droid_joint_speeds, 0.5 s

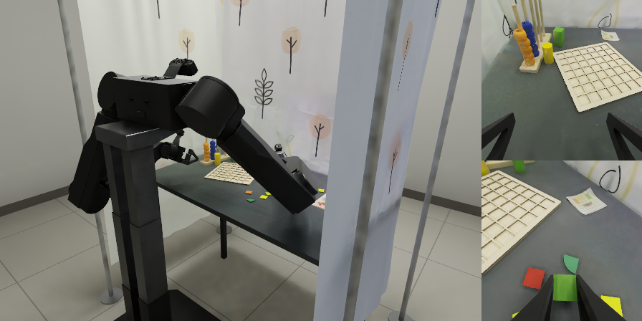R joints -38 22 48 -69 -36 22 28, 554 -49 50, 52 65 -55, 80 -60 6, 24. L joints -20 -11 10 126 15 -2 -44, 331 275 113, 89 0 -45, 0 -100 0, 99. Camera -559 -776 589, 72 60 -34, 64 -77 0

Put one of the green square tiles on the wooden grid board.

[0.06, -0.03, 0.11, -0.20, 0.03, 0.11, 0.06, 0.83, 0.00, 0.00, 0.00, 0.00, 0.00, 0.00, 0.00, 0.01]
